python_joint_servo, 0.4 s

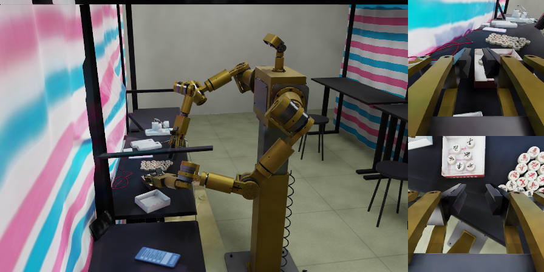R joints -27 86 45 -73 40 92 34, 501 3 95, 31 32 -89, 46 -87 -16, 34. L joints 51 78 -88 -64 -70 60 63, 617 164 66, 41 -86 -30, -90 -44 1, 19. Camera 517 1775 860, -10 -93 -34, -99 11 0
right.servo_j([-0.465, 1.498, 0.787, -1.267, 0.691, 1.610, 0.589])
right.gripper.move(0.034)
left.servo_j([0.895, 1.369, -1.534, -1.109, -1.222, 1.048, 1.099])
left.gripper.move(0.019)

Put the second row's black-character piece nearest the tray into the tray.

finish()
